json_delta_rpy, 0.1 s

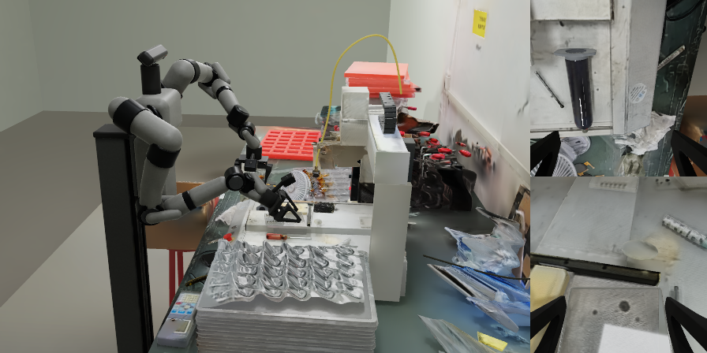R 454 -28 210, 82 14 -55, 17 -99 0, 81. L 285 174 244, -5 -1 -100, -100 0 5, 89. Camera 532 -1752 972, -10 93 -34, 99 10 0

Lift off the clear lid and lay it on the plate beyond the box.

{"right": {"position": {"x": 0.4, "y": -0.3, "z": -2.7}, "grip": 0.43}}
